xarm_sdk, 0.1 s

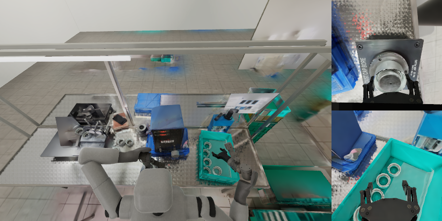R 360 -437 201, 76 31 -57, 38 -93 0, 72. L 266 106 109, 0 0 -100, -98 21 0, 72. Camera -51 -53 1168, 66 2 -75, 0 -100 -2
right.set_servo_cartesian([360.4, -436.5, 201.0, 179.7, -55.4, 22.4])
right.set_gripper_position(850)
left.set_servo_cartesian([266.1, 106.5, 109.4, -179.9, 0.2, -102.0])
left.set_gripper_position(841)

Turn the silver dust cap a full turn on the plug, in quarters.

left.set_servo_cartesian([265.4, 99.6, 107.1, -179.9, 0.1, -101.9])
left.set_gripper_position(850)
